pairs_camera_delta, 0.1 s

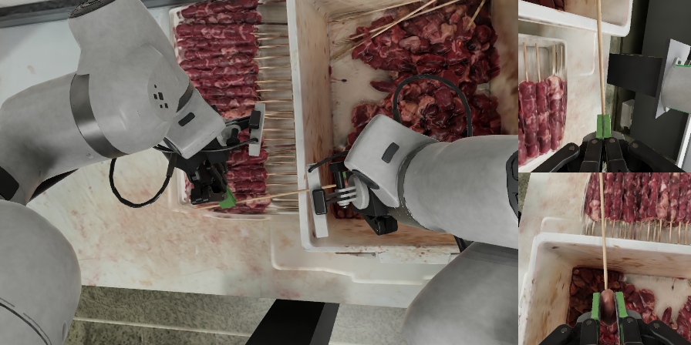R 136 14 639, -20 0 98, -20 -98 -4, 20. L -51 42 695, 34 64 69, -6 74 -66, 3. Camera 859, -28 8 -96

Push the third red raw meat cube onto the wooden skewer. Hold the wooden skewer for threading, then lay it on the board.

R: position x=+0 y=+0 z=+0 rotation rx=+0.0 ry=+0.0 rz=+0.0 grip=-20 | L: grip=-2
